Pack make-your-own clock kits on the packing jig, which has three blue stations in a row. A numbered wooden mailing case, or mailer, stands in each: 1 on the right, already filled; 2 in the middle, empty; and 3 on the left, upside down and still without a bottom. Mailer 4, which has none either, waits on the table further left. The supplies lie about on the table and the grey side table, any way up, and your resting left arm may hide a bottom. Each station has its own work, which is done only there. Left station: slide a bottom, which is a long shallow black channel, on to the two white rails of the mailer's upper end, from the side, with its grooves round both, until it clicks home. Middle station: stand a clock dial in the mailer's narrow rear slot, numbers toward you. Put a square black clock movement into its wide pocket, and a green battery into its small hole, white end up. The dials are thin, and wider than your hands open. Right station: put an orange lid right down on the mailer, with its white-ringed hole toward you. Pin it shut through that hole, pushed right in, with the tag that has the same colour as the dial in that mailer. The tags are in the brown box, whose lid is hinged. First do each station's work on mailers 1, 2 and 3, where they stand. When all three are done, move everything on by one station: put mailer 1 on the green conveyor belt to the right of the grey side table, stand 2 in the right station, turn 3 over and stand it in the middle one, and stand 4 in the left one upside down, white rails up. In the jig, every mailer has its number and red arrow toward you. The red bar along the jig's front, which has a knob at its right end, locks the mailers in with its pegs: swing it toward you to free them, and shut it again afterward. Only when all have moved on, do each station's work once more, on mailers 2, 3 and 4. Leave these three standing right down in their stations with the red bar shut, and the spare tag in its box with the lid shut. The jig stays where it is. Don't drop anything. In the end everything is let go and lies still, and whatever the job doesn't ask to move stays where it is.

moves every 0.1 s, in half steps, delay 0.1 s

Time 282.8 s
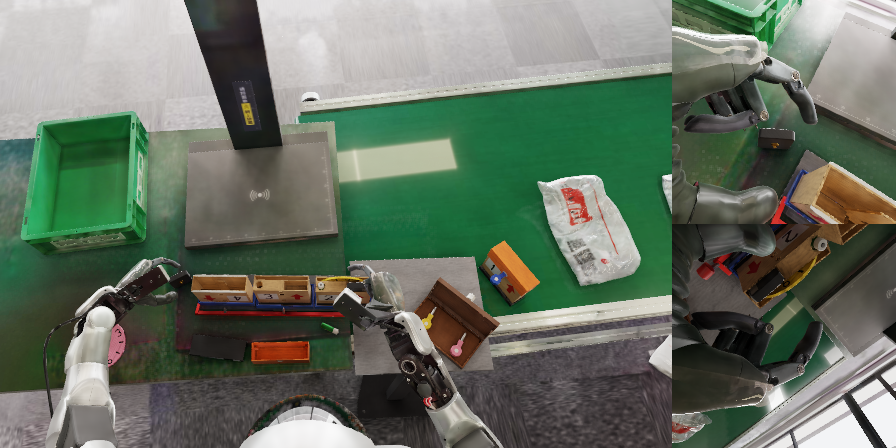C564 R512764335430568522504473596063e570774248 L395786346573569500500500400058e375748258

R537504520495500494500e518494512
R509502505
hold
hold
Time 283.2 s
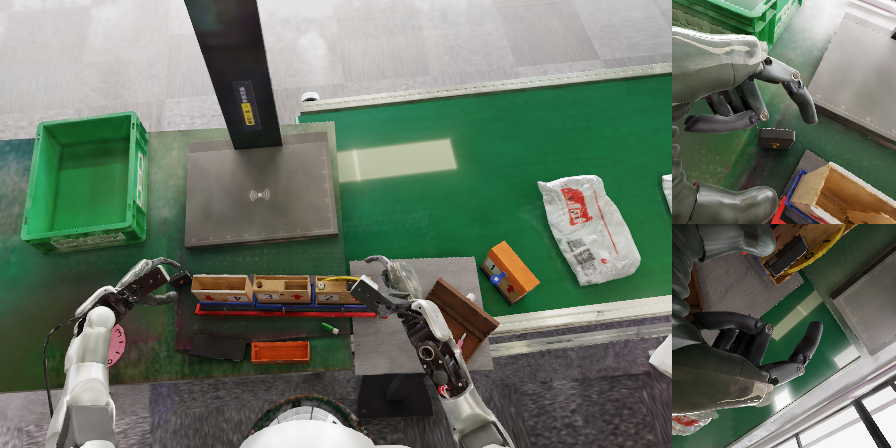C564 R516764338432570521504475597063e573773251 L395786346573569500500500400058e375748258

hold
R509524505495502494500e500500498
R527586509479502478500e498502496
R551654502459500462500e495502494
R567686484447500456500e495504491
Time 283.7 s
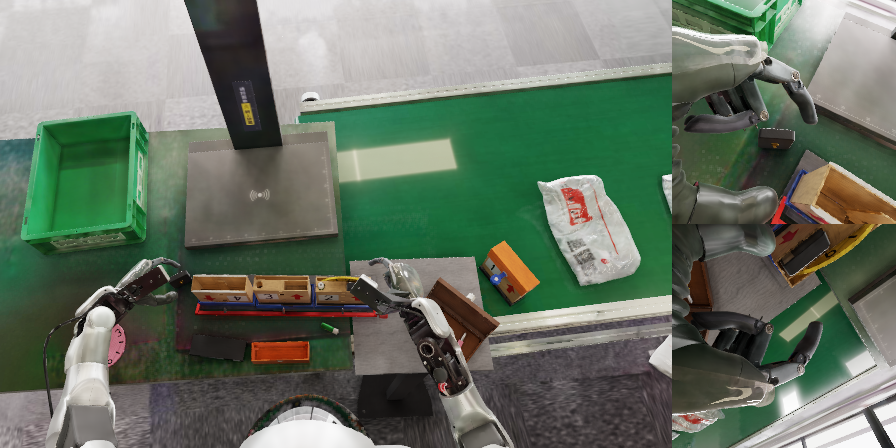C564 R520776339440579513502485599063e573773251 L395786346573569500500500400058e375748258

R565672468449498462500e495504493
R545616469463498476500e495502493
R518550482483500490500e498502496
R503512494
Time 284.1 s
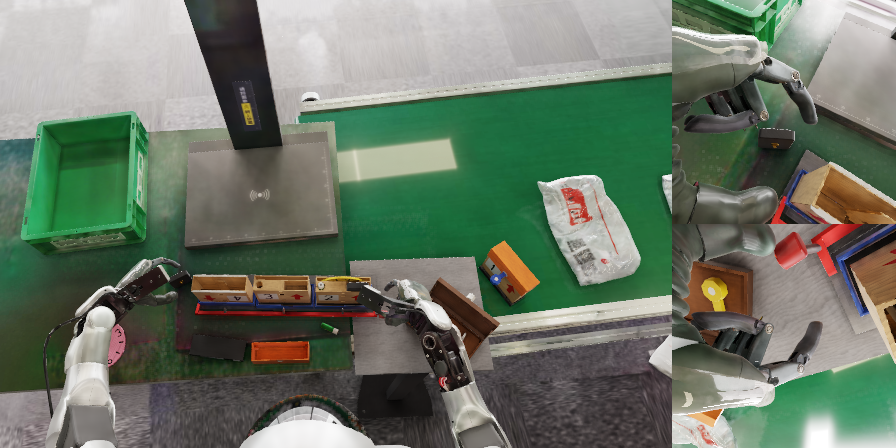C564 R531804334460591488501514599063e572774250 L395786346573569500500500400058e375748258

hold
hold
hold
R498508498500500500509
R496512498500500500509
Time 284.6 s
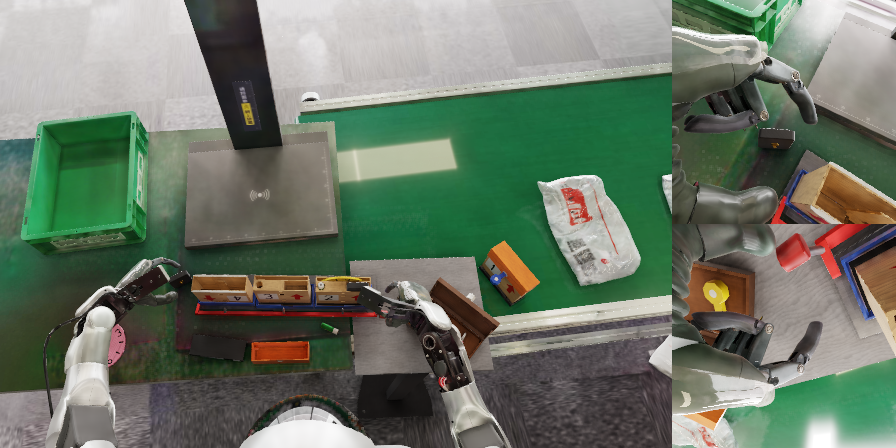C564 R531805334460591487501515599064e572774250 L395786346573569500500500400058e375748258

R496514496500500500506
R496512496
R496514496e477504491
R496516496e473506491
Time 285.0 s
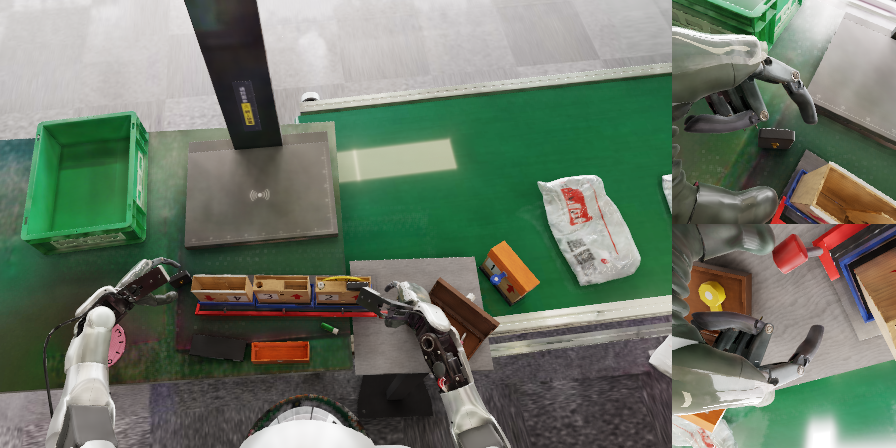C564 R531806334460591488501513599068e572774249 L395786346573569500500500400058e375748258

R495520493
R500500500500500500500
R500500500
R504494502
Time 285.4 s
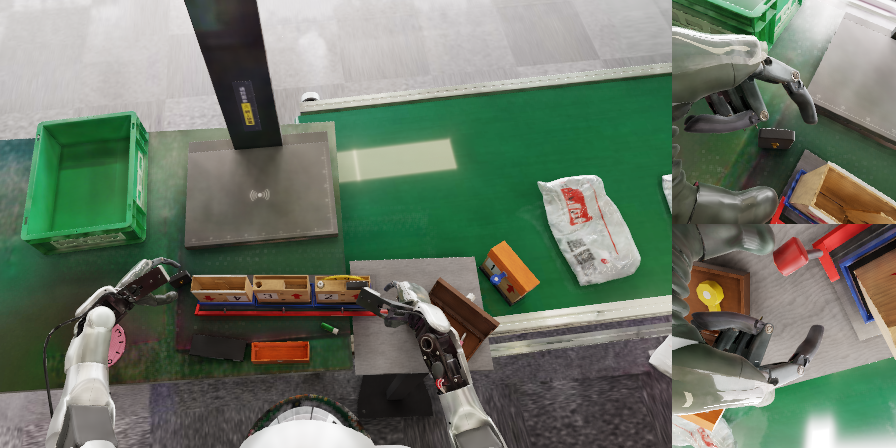C564 R531806334459591489501512599068e571774249 L395786346573569500500500400058e375748258

R502494502
R502492504
hold
hold
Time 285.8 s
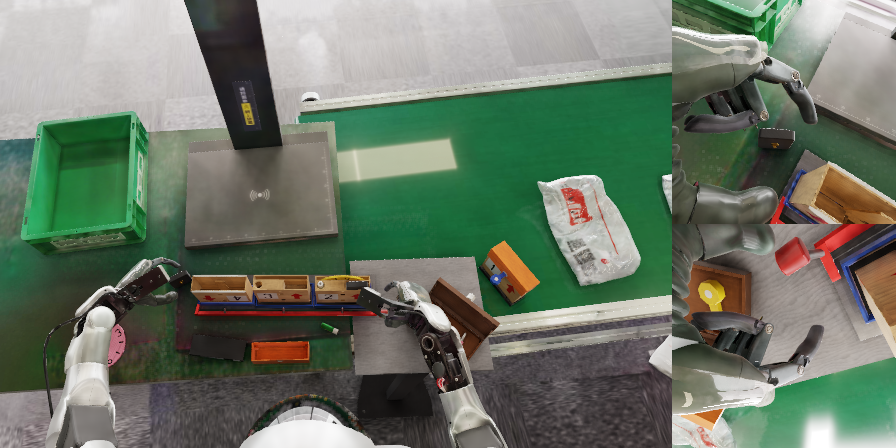C564 R531806334460591488500513599068e571774249 L395786346573569500500500400058e375748258

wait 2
R494494501
R488488497
R488502497
R493520495e479504490
R497528494e477504489
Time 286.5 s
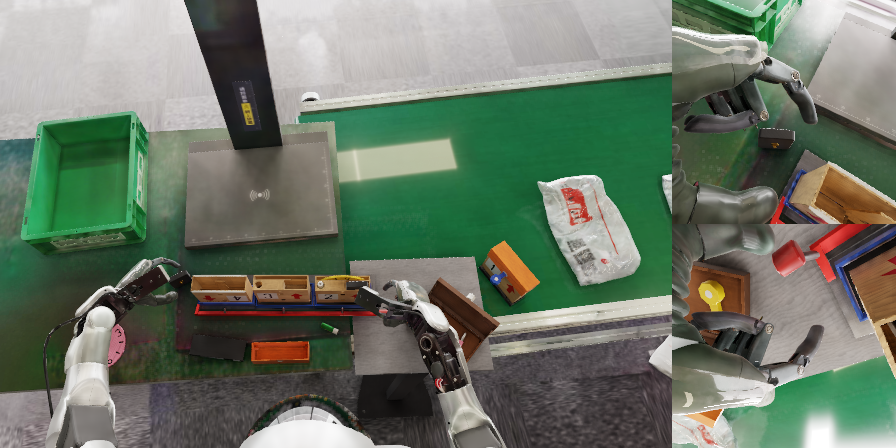C564 R530805334460591489501512599068e570774249 L395786346573569500500500400058e375748258

R494526501
R497526512
R500500500
R500500500500500500500
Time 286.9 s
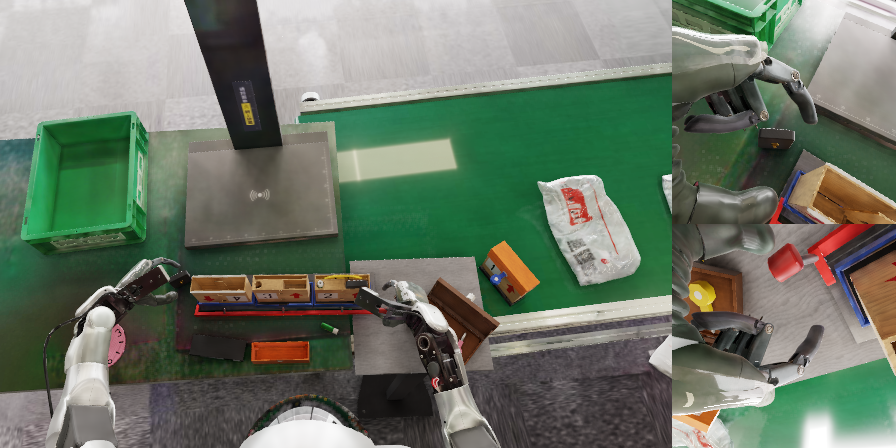C564 R530808335459591489500512599068e567775248 L395786346573569500500500400058e375748258

R496494504
R500506502
hold
hold
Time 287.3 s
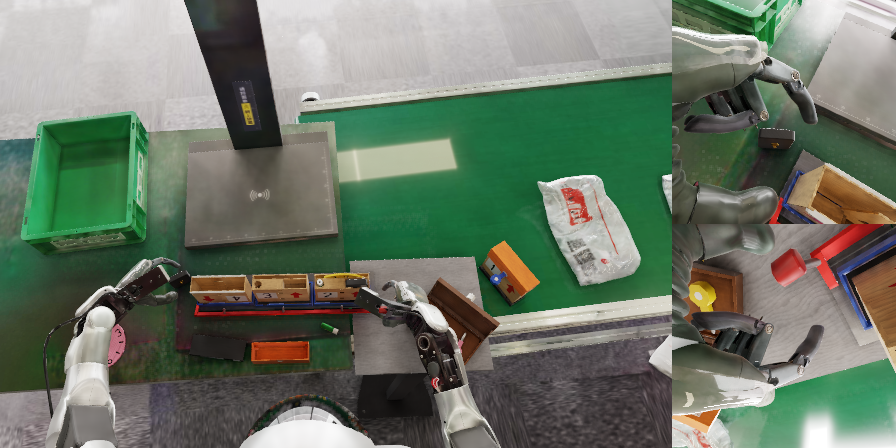C564 R530807335459590490500511599069e567775248 L395786346573569500500500400058e375748258

hold
R499500494
R499500490
R498502486
R500504486
R501506488
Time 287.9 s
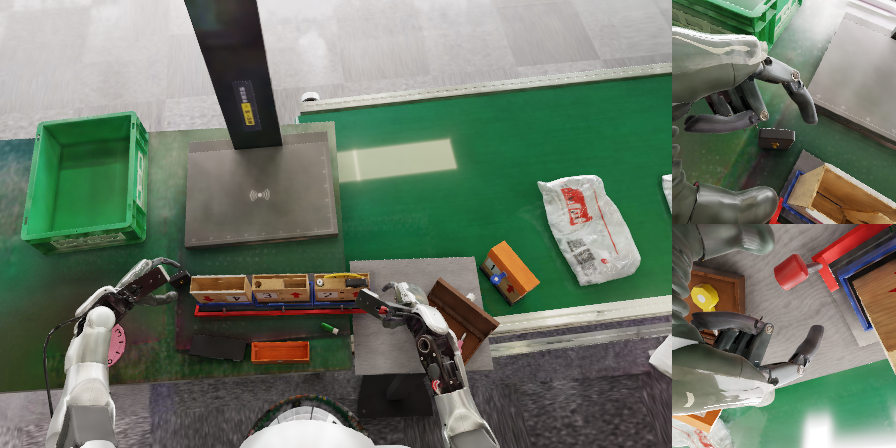C564 R530807334458590490500511599069e567775247 L395786346573569500500500400058e375748258

R499510490e486504487
R499510492e484504488
R495510491
R499510490
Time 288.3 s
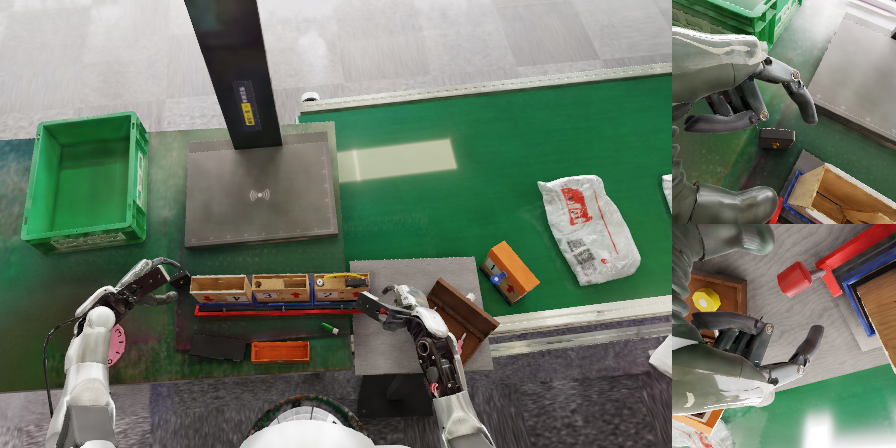C564 R530808333459591490500511599069e566776245 L395786346573569500500500400058e375748258

R499512494
R500512498
R500512500
R500510500
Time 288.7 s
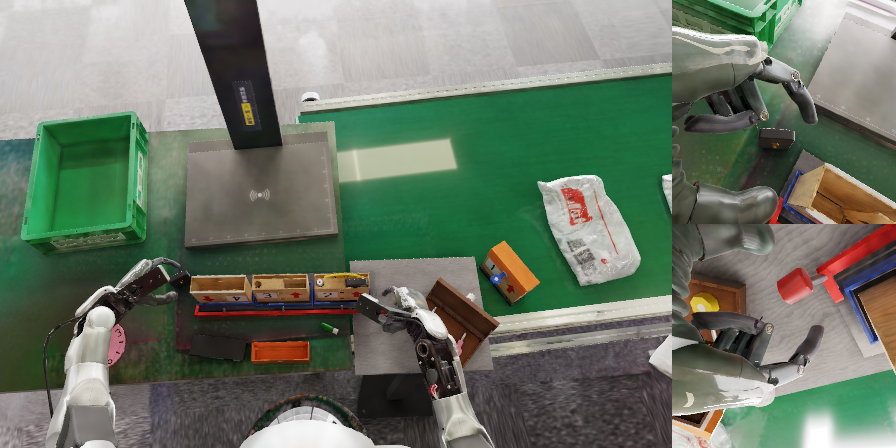C564 R530810332459590490500511599069e566776245 L395786346573569500500500400058e375748258

R498510500
R498508500
R500504500
hold
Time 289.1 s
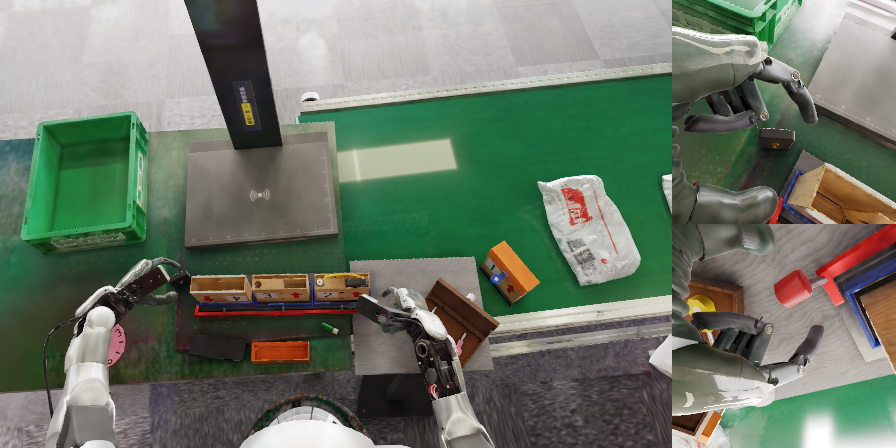C564 R530811332459590490500511599069e566776245 L395786346573569500500500400058e375748258

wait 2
R499502510
R498502518
R498498514
R495494513
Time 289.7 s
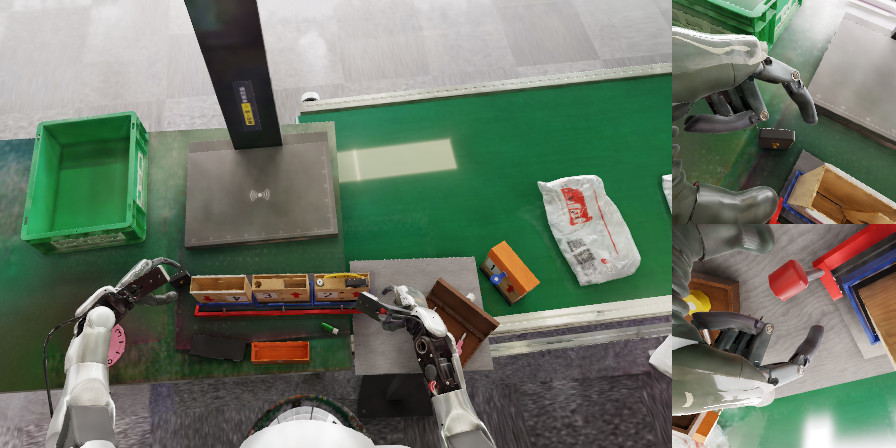C564 R530812334459591490500511599069e565775247 L395786346573569500500500400058e375748258

R497494512
R497496510
R497496508
R495494511
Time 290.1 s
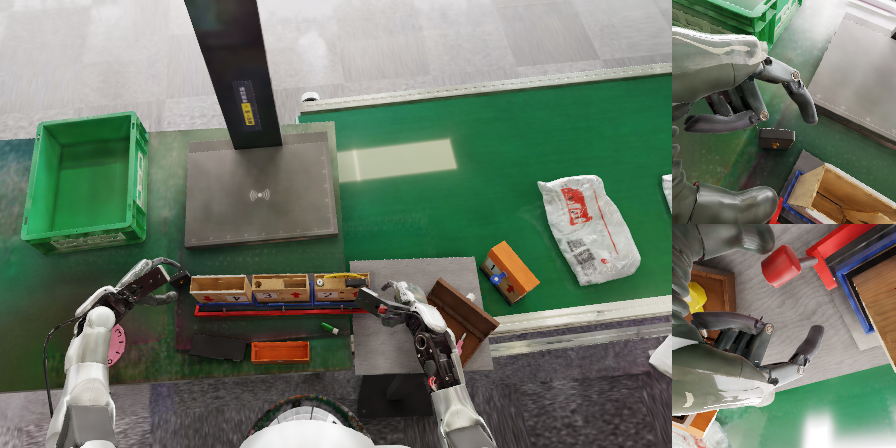C564 R530811336459591490500511599069e565775249 L395786346573569500500500400058e375748258

R495492513
R498486514
R498484514
R498482518
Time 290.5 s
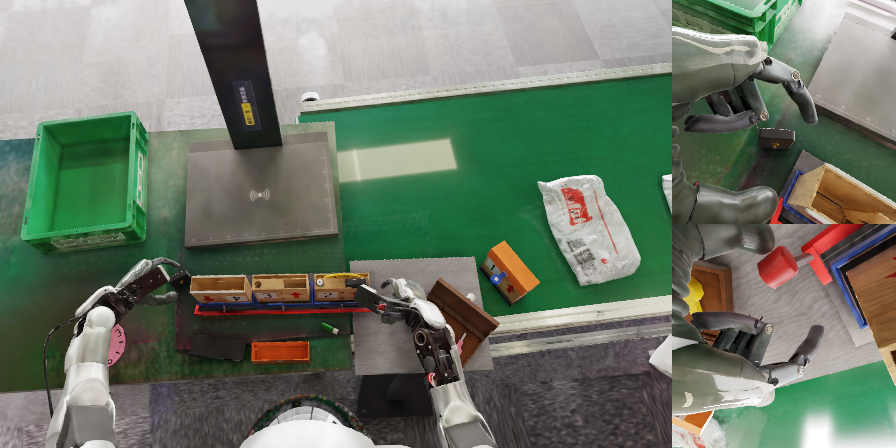C564 R529810338459591489500512599069e565774251 L395786346573569500500500400058e375748258

R498482520
R500484518
R500486516
R499490510
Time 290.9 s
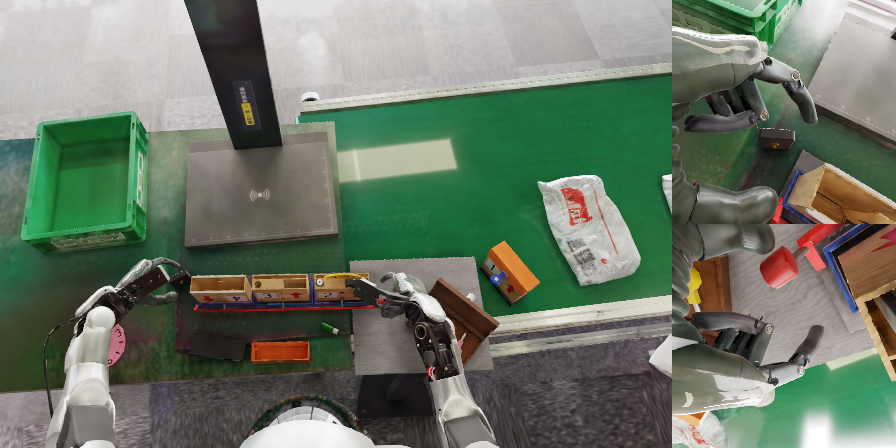C564 R529807341459591490500511599069e564773254 L395786346573569500500500400059e375748258

R501494506
hold
hold
hold
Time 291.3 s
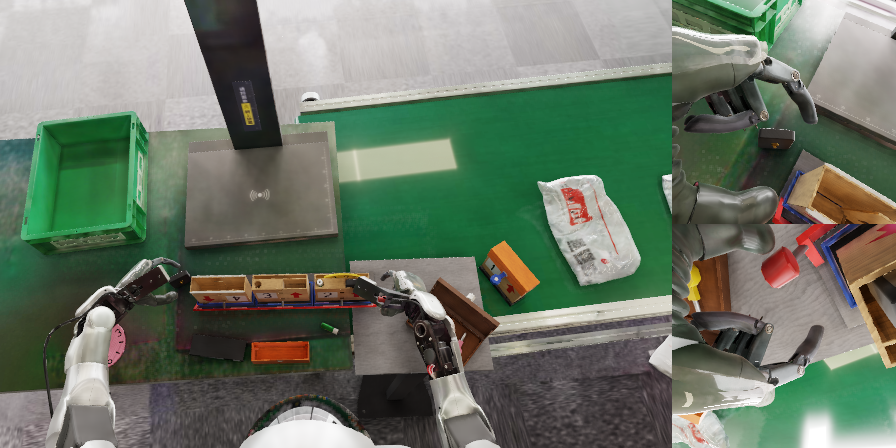C564 R529806342459591490500511599069e564773255 L395786346573569500500500400059e375748258

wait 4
R498498504
R499498508
R499496510
R499496510
R499498506
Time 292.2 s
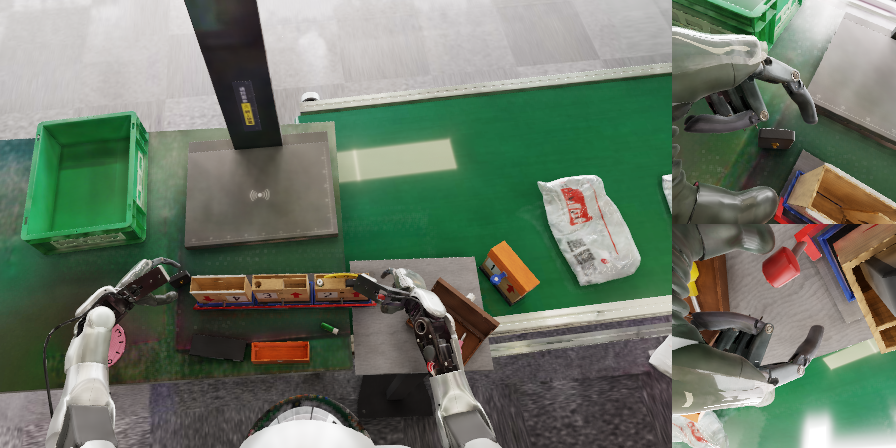C564 R529806343459591490500511599069e564772256 L395786346573569500500500400059e375748258

R499498506
R499500508
R499498510
R501498508
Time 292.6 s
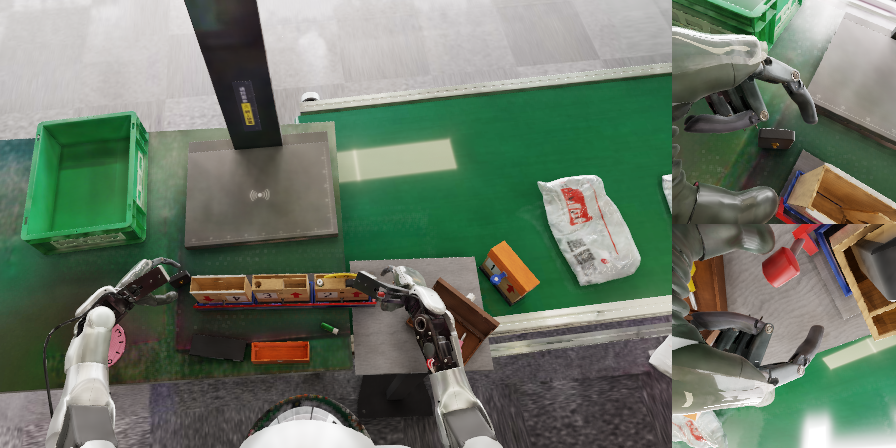C564 R529805345459590490500511599069e564771258 L395786346573569500500500400059e375748258

R501500508
R501500510
R501502510
R501502506
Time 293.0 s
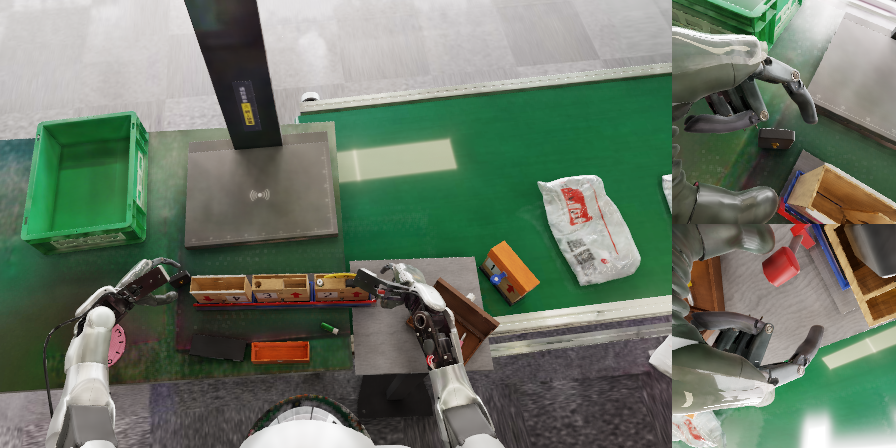C564 R529805347458590490500511599069e564771259 L395786346573569500500500400059e375748258

R500502502
hold
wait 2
R499500488
R500500480
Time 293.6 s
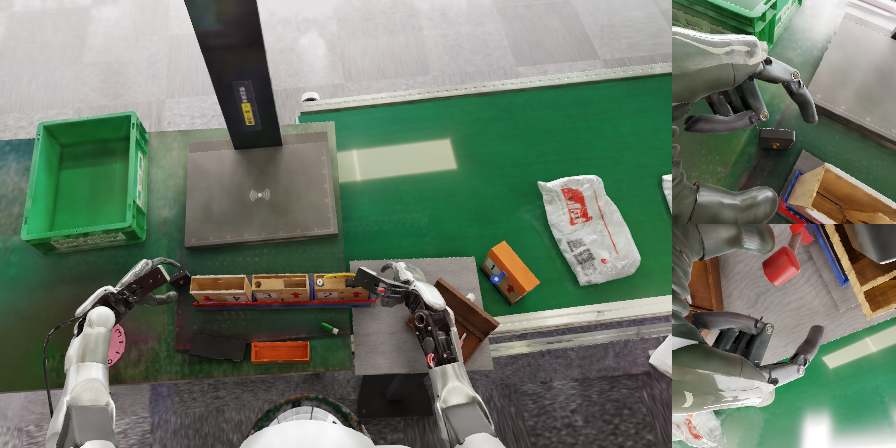C564 R529805347459590490500511599069e564771259 L395786346573569500500500400059e375748258

R500504480
R504496483
R507482487
R509476487
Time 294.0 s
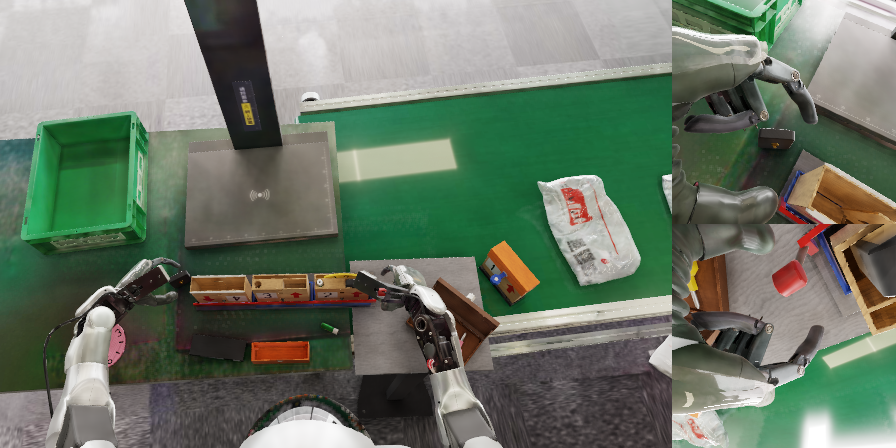C564 R529804344459591490500511599069e564772257 L395786346573569500500500400059e375748258

R509476487
R509476487
R509476487
R509476487e487504489
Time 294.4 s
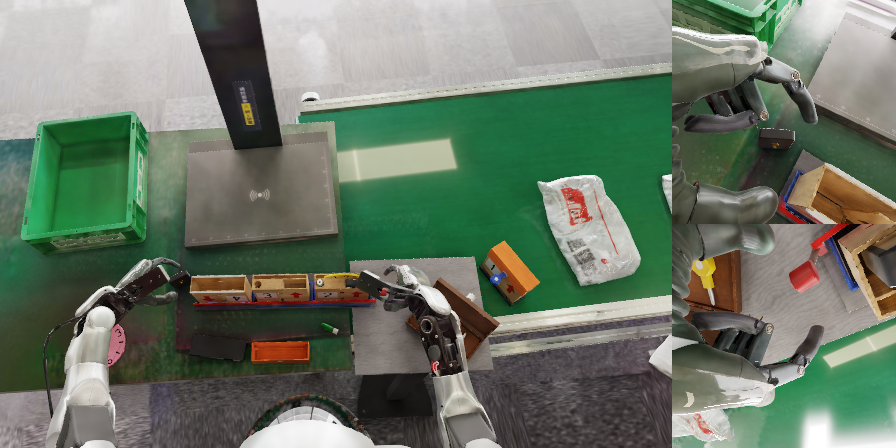C564 R531798343459591490500511599069e564772255 L395786346573569500500500400059e375748258

R507486491e483504492
R497494494
R498500496
R500502496
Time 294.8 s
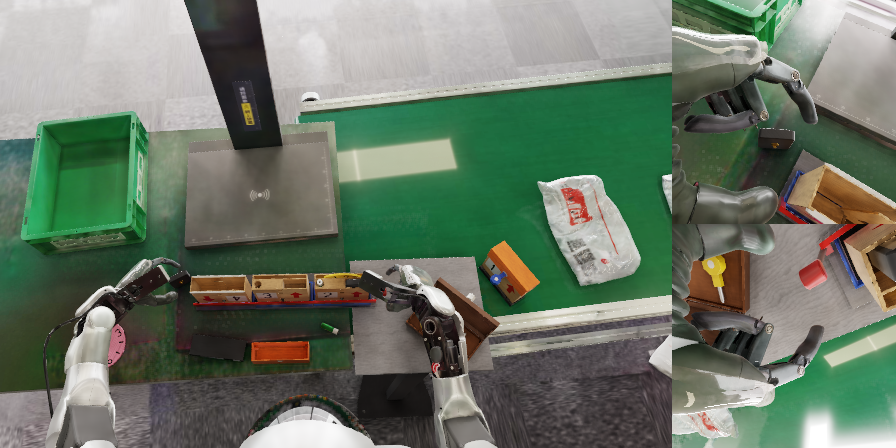C564 R532795342459591490500511599069e562773254 L395786346573569500500500400059e375748258

R500502496
R500502496
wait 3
L495510507500494504500e506504503
L485532526500478514500e521514506
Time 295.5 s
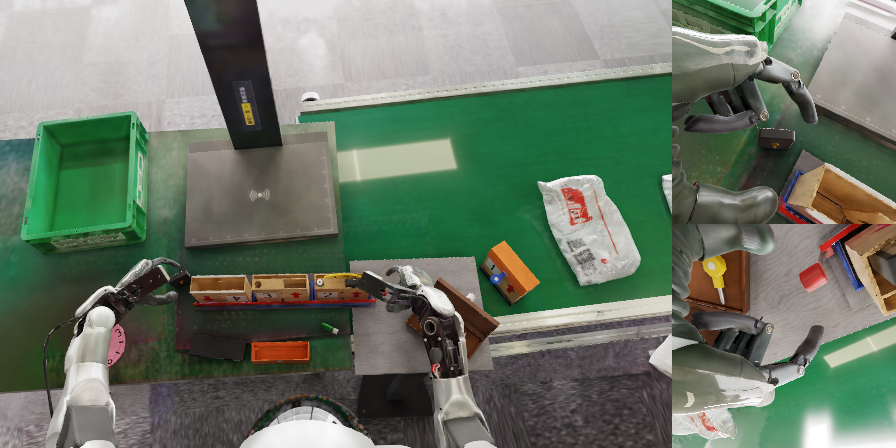C564 R531796341459590490500511599069e562773254 L394786346572569501501500400059e376749258

L475558541495460525500e541526509
L469570542491448529500e553532510
L465568532491444527500e557532507
L470556518492450521500e553528506
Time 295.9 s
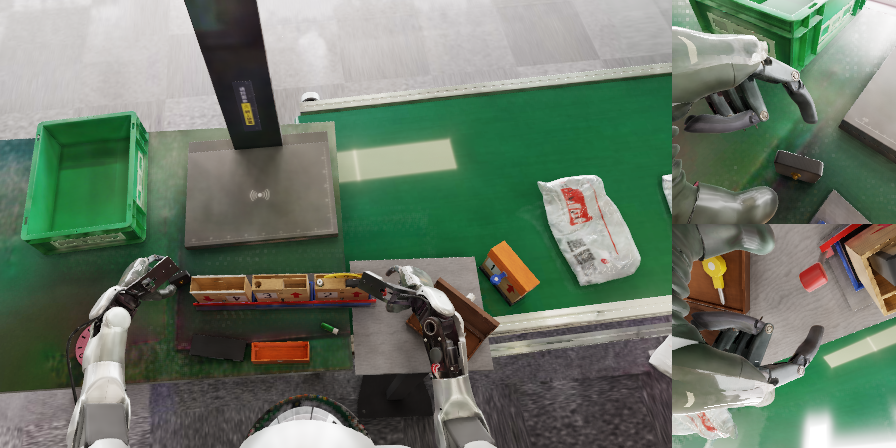C564 R531796341459590490500511599069e562773254 L387797353554582518531500405059e383753259

L485536506495468511500e537518504
L498516502496486502500e516508502
L502506500
hold
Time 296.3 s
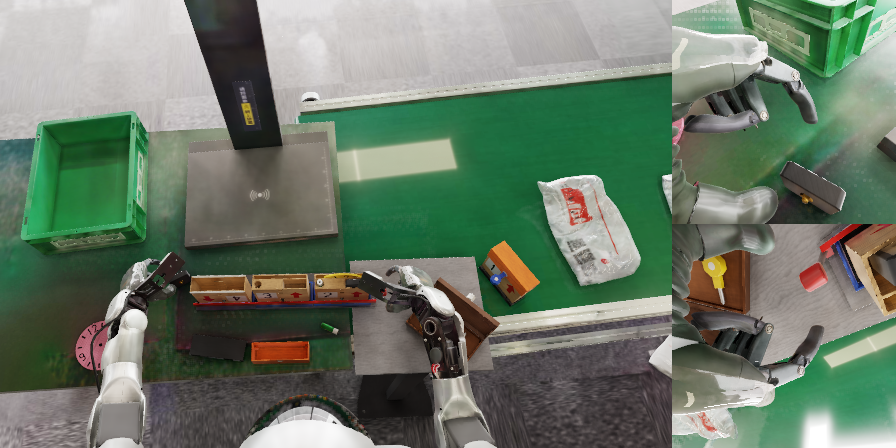C564 R531796341459591490500511599069e562773254 L383804355543587524549500413059e389756260

hold
hold
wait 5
L502506502500500500481
L504512504502500500481
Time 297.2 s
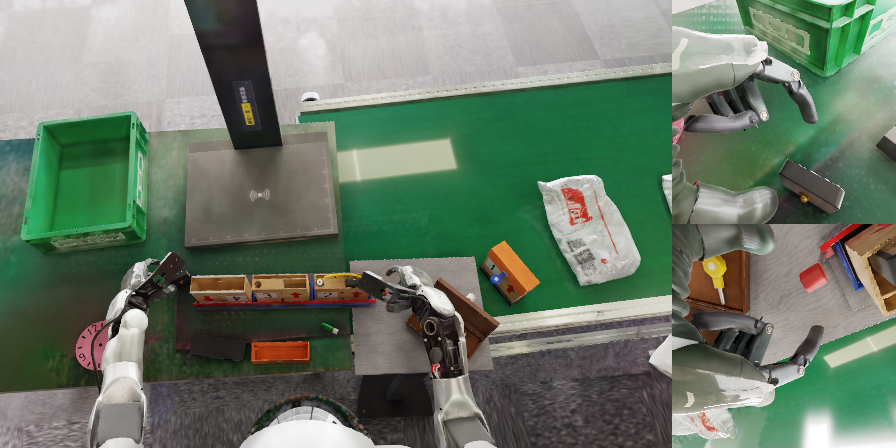C564 R531796341459590490500511599069e562773254 L383804355543587524550500413056e389756260

L504514504500502500491
L504512504
L502510504
L504510502
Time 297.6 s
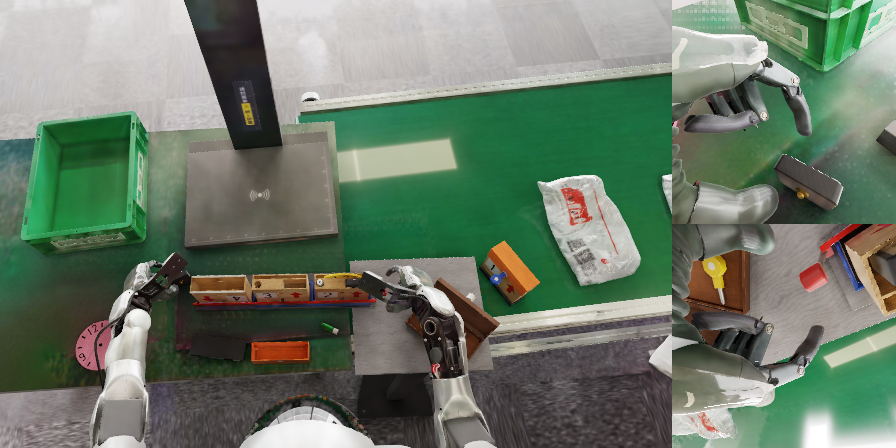C564 R531796341459590490500511599069e562773254 L384807355543587524549500413043e390756262

L502510502
L502508504
L502506504
L504506502
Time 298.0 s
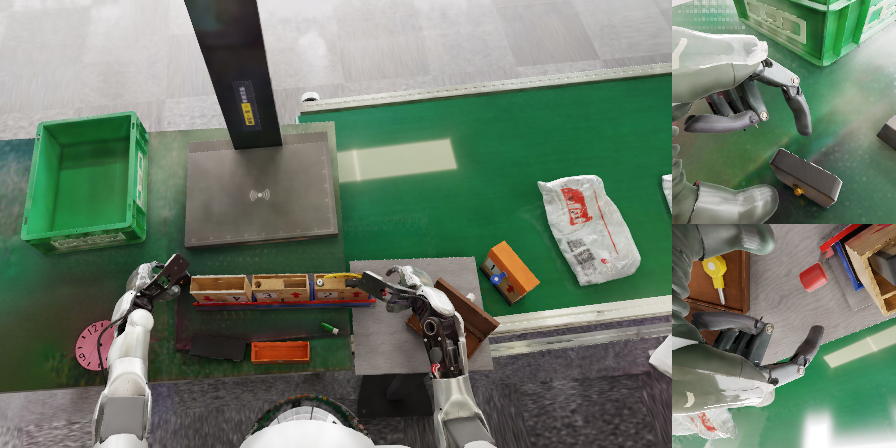C564 R531796341459590490500511599069e562773254 L385809356543587524549500413043e391755263

L502508502
L502510502
L502508504
L504508504
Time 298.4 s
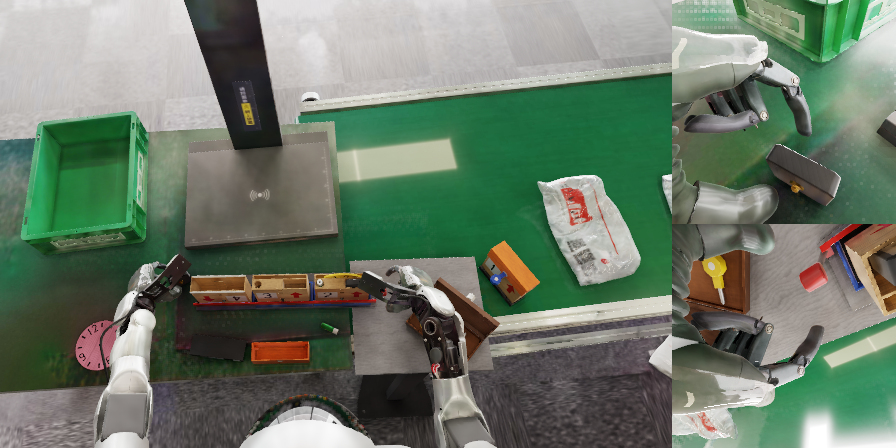C564 R531796341459590490500511599069e562773254 L385810356543587524549500413043e392755264

L504508504
L502508502
L502504502502500500460
L500500502502500500460
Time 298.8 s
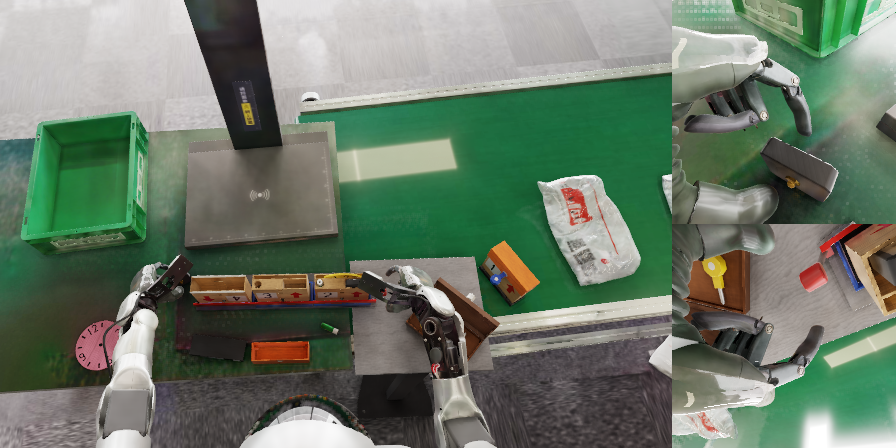C564 R531796341459590490500511599069e562773254 L386812356543587525549500413015e393754266

L500500500500500500488
L498500500500500500491
L500500500500500500491
L500500500500500500491
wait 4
L500488500502500498491
L502476500504500498491
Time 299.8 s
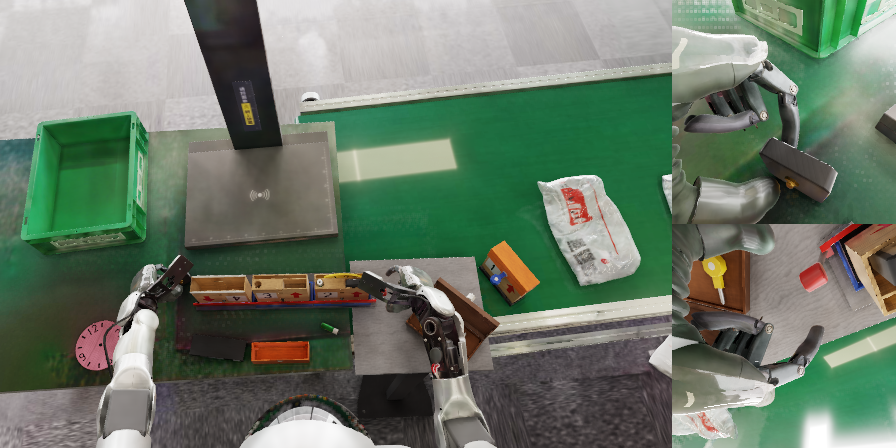C564 R531796341459590490500511599069e562773254 L386812356544586525549500413013e393755266

L498470500506500499491
L498472498
L498470498504500500491
L498470500506500497491
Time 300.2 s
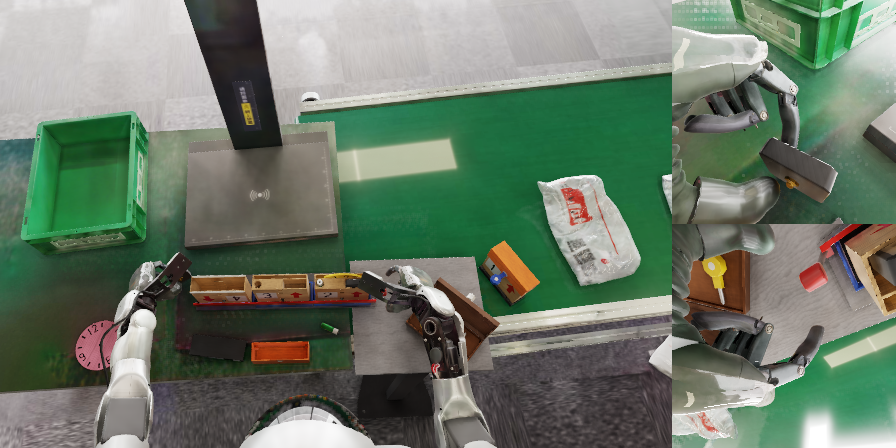C564 R531796341459590490500511599069e562773254 L387806357545585527549502413013e392757262

L498476500
L502478502506500499491
L508476503510502497491
L512476503512502497491
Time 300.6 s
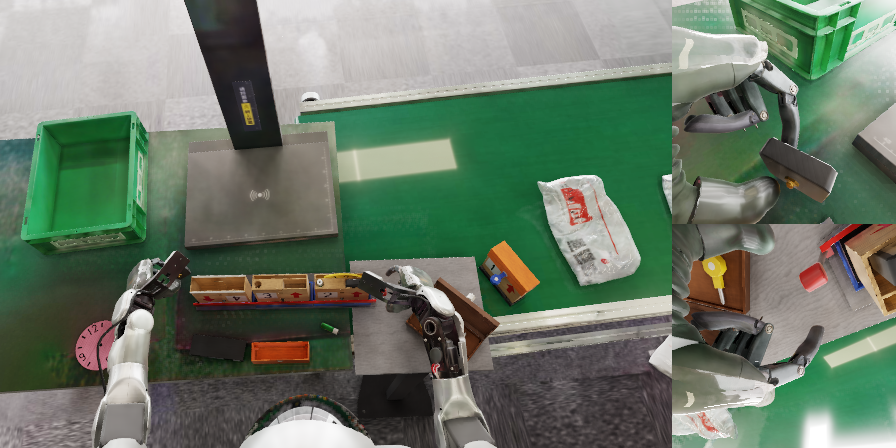C564 R531796341459590490500511599069e562773254 L388801357546583530549505413013e391758259

L515476504510502497491
L517476504510502497491
L517474504510500497491
L517476504509500495491
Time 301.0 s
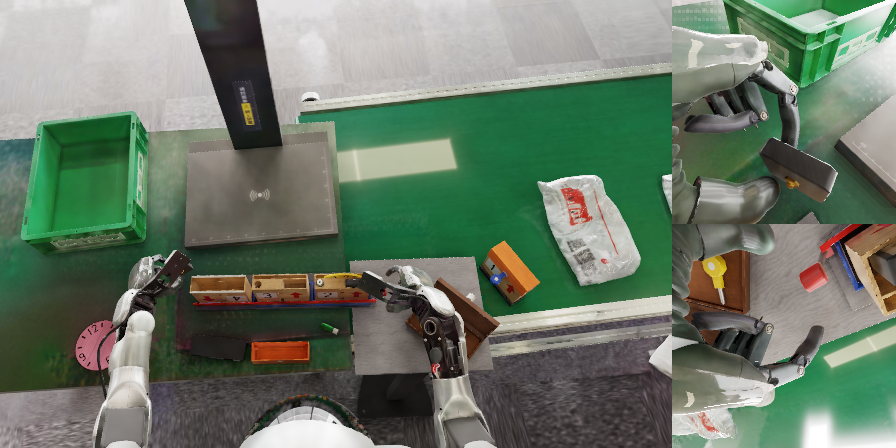C564 R531796341459590490500511599069e562773254 L391796358548580536548510413013e391759257

L512482503508502497491
L514484502506502497491
L519482504506502497491
L523480505508502497491
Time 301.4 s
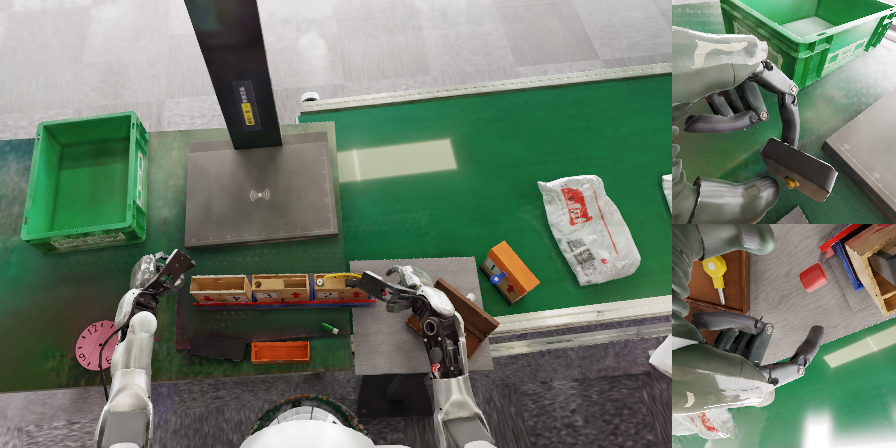C564 R531796341459590490500511599069e562773254 L394792358550577539547513413013e392760256

L521480506508502497491
L523480505508502497491
L523478505508502497491
L523480503508502497491
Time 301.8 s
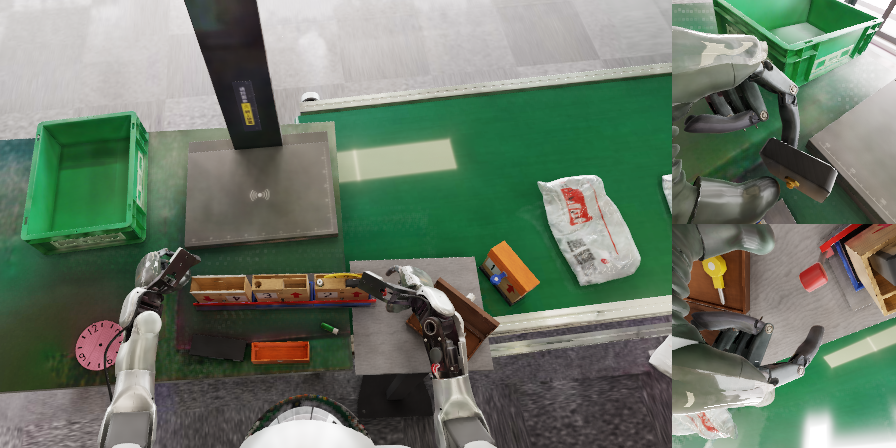C564 R531796341459590490500511599069e562773254 L398788359552574542546517413013e394761256

L519484504506502497491
L521486504506502497491
L525482505506502497491
L527482505506504497491
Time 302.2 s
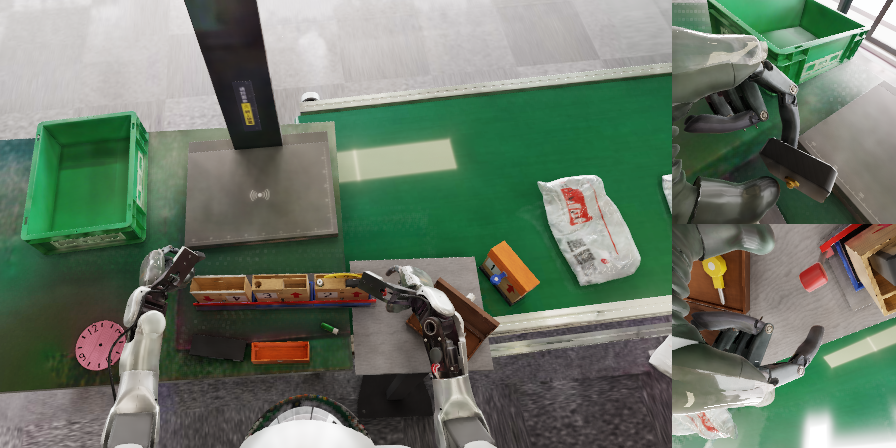C564 R531796341459590490500511599069e562773254 L402785360554571545545520413013e395761256

L527482503504504500491
L527482503506504499491
L527482505506504497491
L527484505506502497491
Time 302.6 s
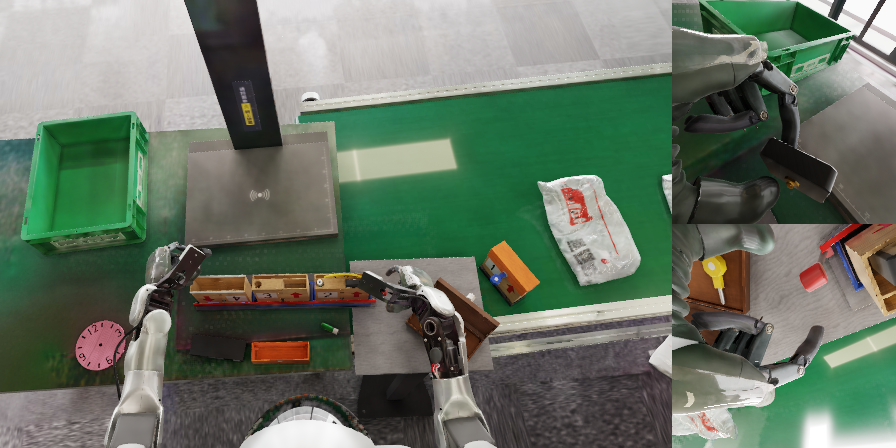C564 R531796341459590490500511599069e562773254 L407781361556569546544522413013e397762256

L523484503
L525484503504504500491
L525486503
L529484503504504500491
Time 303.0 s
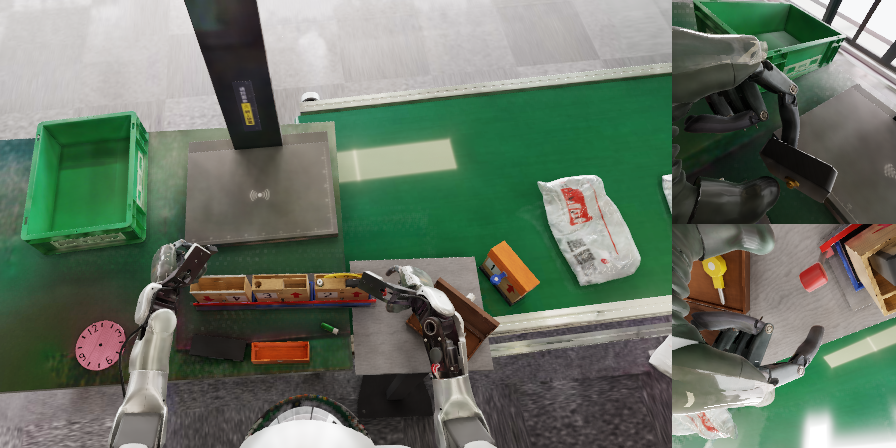C564 R531796341459590490500511599069e562773254 L411778361557568547543524413013e398762256

L529482503504504498491
L529484503
L529484505502504500491
L529482505504506500491
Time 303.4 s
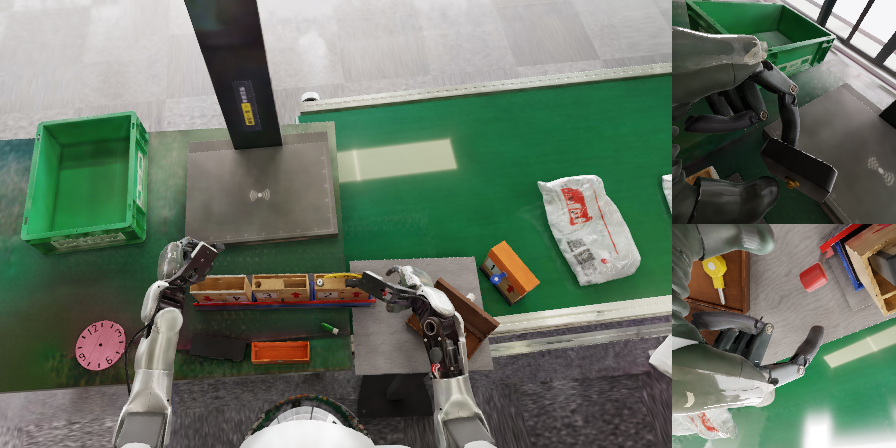C564 R531796341459590490500511599069e562773254 L416776362558566547541525412013e400763256

L523484503
L524486501502504500491
L528486501
L530484501502504500491
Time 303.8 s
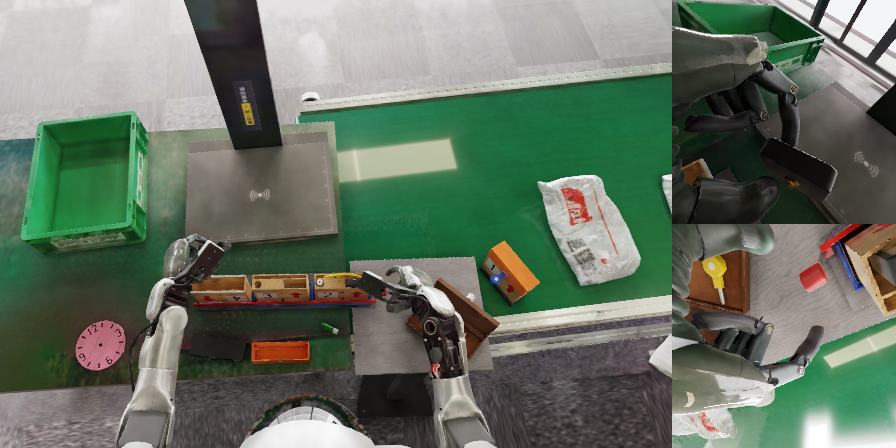C564 R531796341459590490500511599069e562773254 L421773362560566546539527412013e402763257

L530484501502506498491
L529484503
L530484503502504500491
L530484501
